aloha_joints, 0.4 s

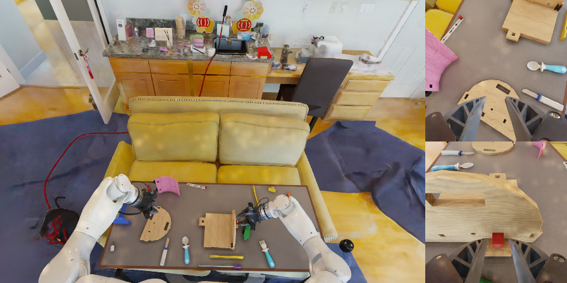R joints -46 -44 32 -73 21 4 67, 439 -102 264, -1 72 -70, 100 2 0, 27. L joints 15 -9 -15 -92 -27 29 -74, 416 326 408, 16 -39 -91, -93 -37 0, 25. Camera -59 54 1451, 67 1 -74, 5 -100 3
[0.257, -0.159, -0.260, -1.611, -0.470, 0.515, -1.300, 0.31, -0.800, -0.763, 0.562, -1.269, 0.373, 0.069, 1.173, 0.33]

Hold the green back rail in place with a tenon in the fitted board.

[0.257, -0.159, -0.260, -1.611, -0.470, 0.515, -1.300, 0.32, -0.796, -0.605, 0.586, -1.463, 0.375, 0.286, 1.129, 0.99]
